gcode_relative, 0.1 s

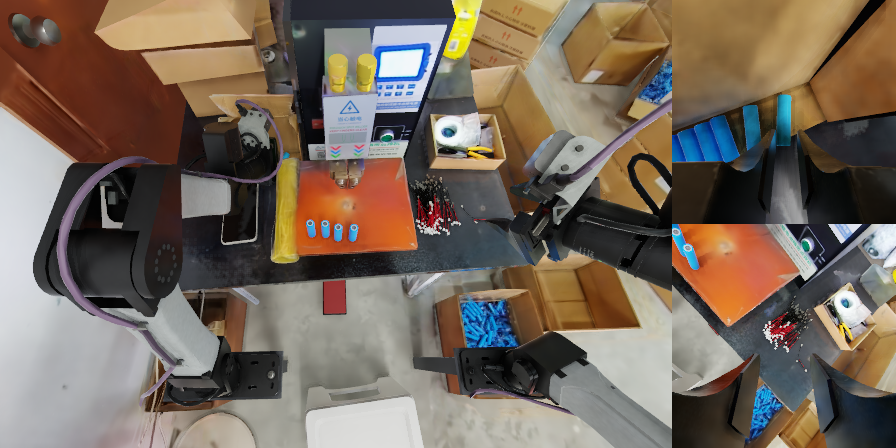R 208 -163 277, 68 52 -52, 72 -60 34, 49. L 451 194 25, 77 -39 -51, -34 -92 18, 21. Camera 28 70 642, 40 -1 -92, -2 -100 1

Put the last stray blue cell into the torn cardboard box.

T1 G91 G1 X0.0 Y0.0 Z0.0 A0.0 B0.0 C0.0 S50.0
T2 G91 G1 X-16.5 Y7.2 Z9.7 A1.1 B3.6 C1.2 S19.6
